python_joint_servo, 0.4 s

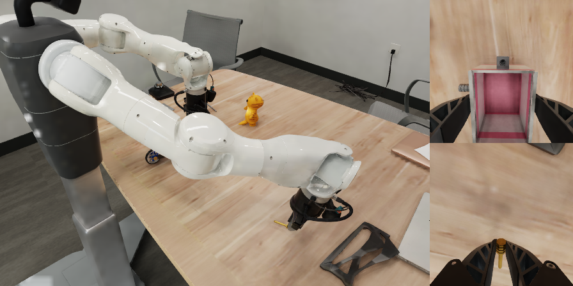R joints -47 -25 45 -38 173 51 -84, 322 -568 41, -7 23 -97, -96 -29 0, 11. L joints 8 -86 11 -70 -166 30 75, 415 -64 86, 1 0 -100, -14 -99 0, 70. Camera -241 -856 752, 56 59 -58, 72 -69 0
right.servo_j([-0.826, -0.439, 0.778, -0.665, 3.011, 0.898, -1.471])
right.gripper.move(0.011)
left.servo_j([0.146, -1.498, 0.199, -1.225, -2.903, 0.518, 1.301])
left.gripper.move(0.070)

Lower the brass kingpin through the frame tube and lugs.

right.servo_j([-0.827, -0.427, 0.783, -0.686, 3.023, 0.889, -1.481])
right.gripper.move(0.000)
left.gripper.move(0.028)
